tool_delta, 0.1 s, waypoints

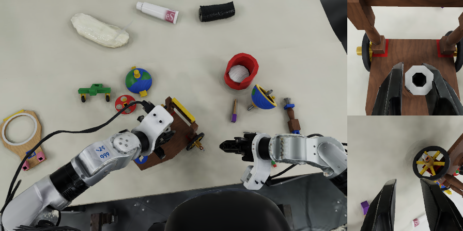R 134 608 162, -59 78 23, -80 -60 -3, 26. L -9 598 204, 57 64 50, 66 0 -75, 20. Camera 686, 0 93 37, 100 0 0

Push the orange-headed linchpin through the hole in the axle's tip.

R495490493492500522499 L500499500501500500480
